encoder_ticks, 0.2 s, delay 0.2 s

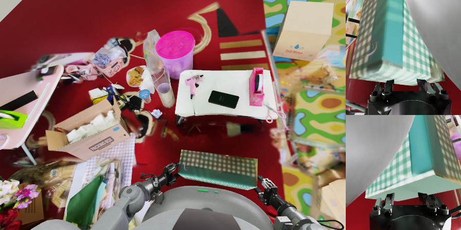R joints -95 49 12 98 -46 5 -1, 286 -194 117, 65 44 -62, 71 -5 71, 51. L joints 96 -65 -23 -98 59 -16 13, 293 152 118, 63 -47 -62, -71 -2 -71, 49. Camera 118 4 1013, 46 23 -86, 17 -97 -17
972,2606,2180,3164,1527,2106,2032,51,3140,1305,1791,933,2724,1871,2198,49

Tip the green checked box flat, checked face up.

966,2602,2181,3184,1530,2102,2023,51,3145,1306,1790,916,2719,1874,2208,48
